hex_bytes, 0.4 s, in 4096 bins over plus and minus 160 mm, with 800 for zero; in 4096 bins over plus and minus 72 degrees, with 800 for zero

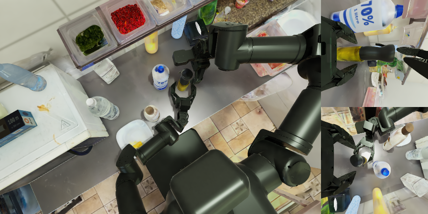R 134 779 294, -18 98 -4, -25 -1 97, 85. L 136 925 306, 9 18 98, 100 0 -9, 80. Camera 1006, 0 99 16, 100 0 0

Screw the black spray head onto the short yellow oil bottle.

80180B8028CA7FF39F1A58057FE8138038027FC75E
